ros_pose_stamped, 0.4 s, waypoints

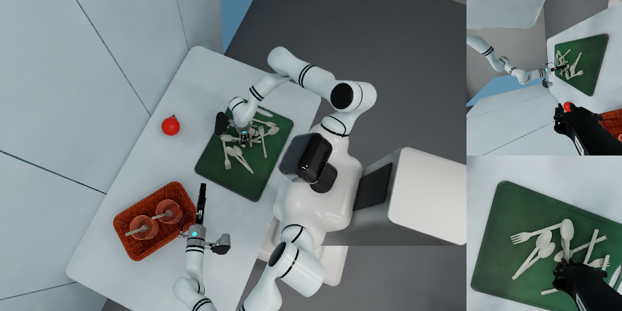R 268 -199 25, -8 -3 -100, 26 -97 1, 9. L 312 109 259, 33 -90 -30, 7 34 -94, 28. Camera 138 242 1312, 11 -26 -96, -92 -39 0
right_pose: {position: {x: 0.2683, y: -0.1992, z: 0.0254}, orientation: {x: 0.990, y: 0.132, z: -0.044, w: 0.008}}
right_gripper: {position: 0.0090}
left_pose: {position: {x: 0.3122, y: 0.1094, z: 0.2589}, orientation: {x: -0.068, y: 0.803, z: -0.571, w: 0.158}}
left_gripper: {position: 0.0275}

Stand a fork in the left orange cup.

right_pose: {position: {x: 0.2890, y: -0.1349, z: 0.1613}, orientation: {x: 0.999, y: 0.022, z: -0.022, w: 0.005}}
right_gripper: {position: 0.0000}
left_pose: {position: {x: 0.3121, y: 0.1095, z: 0.2588}, orientation: {x: -0.068, y: 0.802, z: -0.572, w: 0.158}}
left_gripper: {position: 0.0282}
